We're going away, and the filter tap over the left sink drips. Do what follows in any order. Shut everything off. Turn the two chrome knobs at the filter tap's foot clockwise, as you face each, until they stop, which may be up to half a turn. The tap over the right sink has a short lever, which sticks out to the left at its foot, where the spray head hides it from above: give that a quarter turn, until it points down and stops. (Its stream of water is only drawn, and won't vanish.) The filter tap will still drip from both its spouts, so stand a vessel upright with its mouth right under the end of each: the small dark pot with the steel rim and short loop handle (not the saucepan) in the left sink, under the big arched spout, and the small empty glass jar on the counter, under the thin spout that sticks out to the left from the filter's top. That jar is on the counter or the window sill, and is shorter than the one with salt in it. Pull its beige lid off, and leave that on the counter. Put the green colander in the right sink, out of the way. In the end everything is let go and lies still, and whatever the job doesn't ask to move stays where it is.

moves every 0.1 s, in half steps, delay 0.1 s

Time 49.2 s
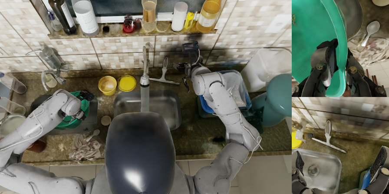C567 R547701383482558579598501521121e604712290 L412752327493600506584509446005e367684263

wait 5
L522496501504502496495
L542494500511504491495
L586492501517508483495
L612492498521508479495
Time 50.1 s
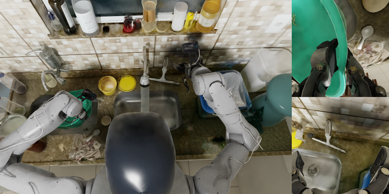C567 R547701383482558579598501521121e604712290 L419750328498599512584508446005e367684263

L626490495519510485495
L627488491516510493495
L629488491512508507495
L629490489505506518495e593462630
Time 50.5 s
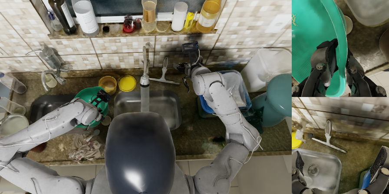C567 R547701383482558579598501521121e604712290 L445748327504597525582511444005e375682276

L633494494502508526495e632444642
L626498501502506532495
L626512507502508526495
L626522511503508520495
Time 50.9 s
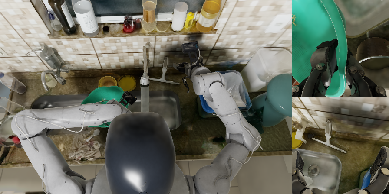C567 R547701383482558579598501521121e604712290 L471748327487596526577526442005e401675299

L619536517503508512495e647488549
L617544521506508506495e632500532
L609552524508506502495
L611560522506506498495
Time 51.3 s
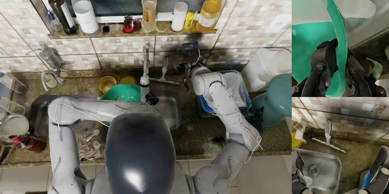C567 R547701383482558579598501521121e604712290 L495756331483594531573533439005e429676307

L607568520502496498495
L605572518500488498495e621542491
L586588511496478504495e623550479
L564600506493470510495
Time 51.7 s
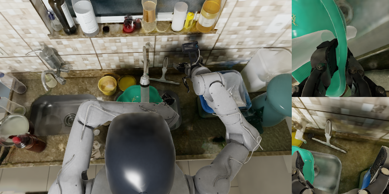C567 R547701383482558579598501521121e604712290 L515770335482594530577533445005e450686306

L532610498494480506495
L512612495498494502495
L498590496
L498568492
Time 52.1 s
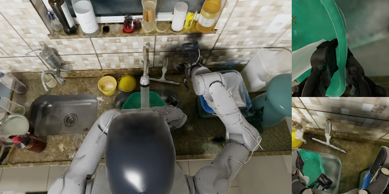C567 R547701383482558579598501521121e604712290 L519790336476594526581534452005e463698302

L500544496
L500532496
L502516496
L500506496
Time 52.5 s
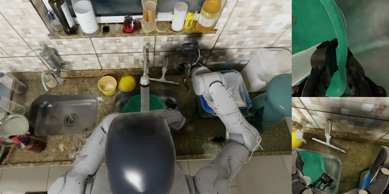C567 R547701383482558579598501521121e604712290 L519795335476594526581534452005e464703300

hold
hold
hold
hold
L500502500500500500533
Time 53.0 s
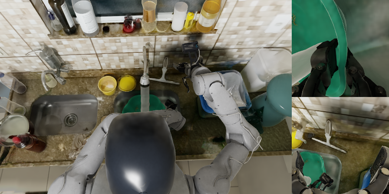C567 R547701383482558579598501521121e604712290 L519796335476594526581534451005e464703300

L500502500500500500533
L500502500500500500526
L500500498500500500507
L506482496
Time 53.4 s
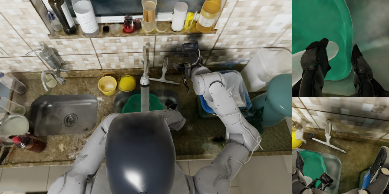C567 R547701383482558579598501521121e604712290 L519796335476594526581534451037e464702300

L512462493
L519422487496502498500
L521396479494506494500
L485390481487520483500
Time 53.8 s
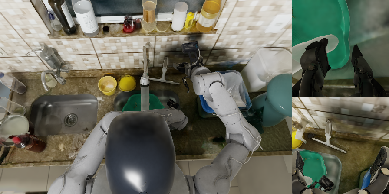C567 R547701383482558579598501521121e604712290 L522783332478595523580531449037e458696303

L449398477476534473500
L421406477476540467500
L417412473480542463500
L412418469488544461505e309466483
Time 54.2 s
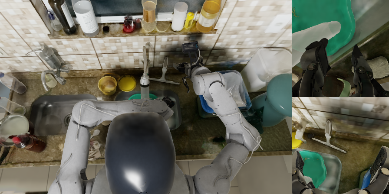C567 R547701383482558579598501521121e604712290 L509765326504599509565504424037e430686307

L410420471498544458505e310474455
L406424469511544457505
L406428469517540455500
L404434464521536457500
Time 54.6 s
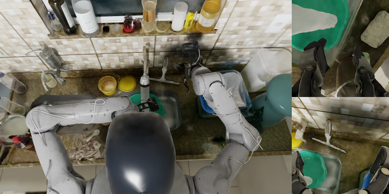C567 R547701383482558579598501521121e604712290 L492750319538592507535492407043e393683294

L400438464520530459500
L400462462514518471500
L402486466507508480500e420522355
L443516477503504490500e461524418
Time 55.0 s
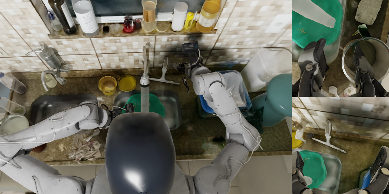C567 R547701383482558579598501521121e604712290 L473741312559581508517497401043e370685270

L478538495
L498528494
L498512496
hold
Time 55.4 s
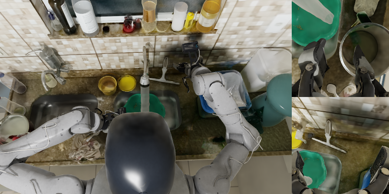C567 R547701383482558579598501521121e604712290 L470746311560580508517497402043e366688263

hold
L500520498
L500542494
L498562492
L500570492
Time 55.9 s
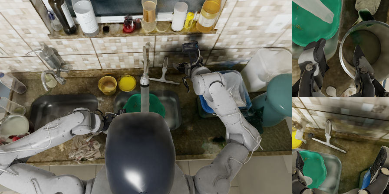C567 R547701383482558579598501521121e604712290 L470753311560580509517498402043e367690263

L500558494
L500544494
L502522498498500500460
L502508498498500500460
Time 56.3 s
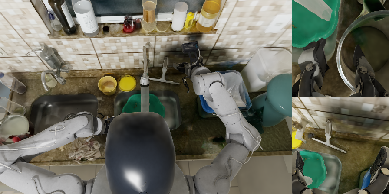C567 R547701383482558579598501521121e604712290 L470762310560580508517497402037e367692263

L502500500500500500469
L500502500500500500489
L500496500500500500493
L500490500500500500493
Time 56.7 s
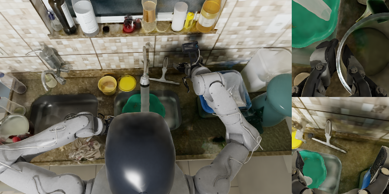C567 R547701383482558579598501521121e604712290 L470762310560580508518497402007e367692264

L500472500500500500493
L502454502
L504444504
L504444504
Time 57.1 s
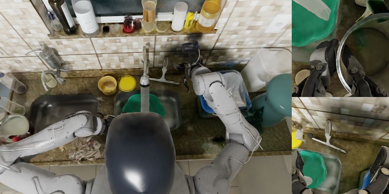C567 R547701383482558579598501521121e604712290 L469756309559580507518496402007e367691263

L504464504
L504482504e498506496
L502492502
L502494500
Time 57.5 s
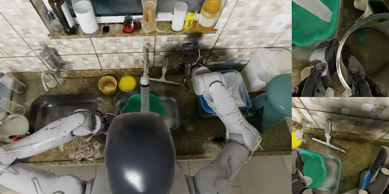C567 R547701383482558579598501521121e604712290 L470752310559580508518496402007e366690262

L502494500
L502494500
L502494502
L502496502
hold
